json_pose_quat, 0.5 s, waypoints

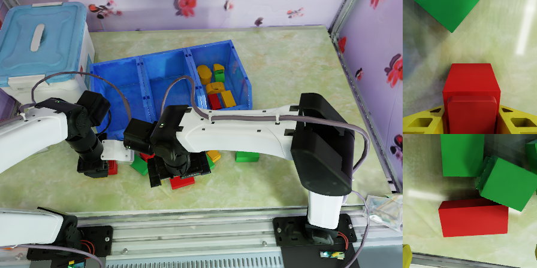R 141 28 65, 5 1 -100, 21 -98 1, 90. L 191 242 33, 0 0 -100, -100 -7 0, 31. Camera -106 -15 707, 50 -2 -87, -5 -100 0
{"right": {"position": [0.141, 0.028, 0.065], "rotation": [0.000, -0.994, -0.105, -0.027], "gripper": 0.090}, "left": {"position": [0.191, 0.242, 0.033], "rotation": [0.001, -0.730, 0.683, 0.003], "gripper": 0.031}}

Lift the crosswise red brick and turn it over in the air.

{"right": {"position": [0.141, 0.029, 0.065]}, "left": {"position": [0.190, 0.243, 0.043], "rotation": [-0.002, -0.732, 0.681, 0.005], "gripper": 0.000}}
